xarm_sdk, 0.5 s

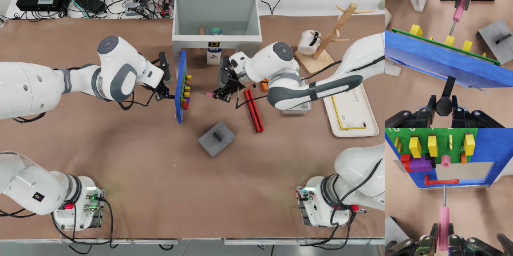R 394 -74 179, 5 51 -86, 99 -10 0, 15. L 380 139 211, 9 -36 -93, -97 -24 0, 23. Camera -89 21 1043, 35 1 -94, 0 -100 -1
right.set_servo_cartesian([393.7, -73.5, 179.3, -180.0, -30.5, 84.0])
right.set_gripper_position(153)
left.set_servo_cartesian([380.4, 139.4, 210.6, 179.8, -21.9, -76.0])
left.set_gripper_position(226)

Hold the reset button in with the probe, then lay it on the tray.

right.set_servo_cartesian([398.8, -67.7, 187.4, -180.9, -31.6, 84.3])
right.set_gripper_position(2)
left.set_servo_cartesian([380.3, 139.4, 210.6, 179.8, -21.9, -76.0])
left.set_gripper_position(0)
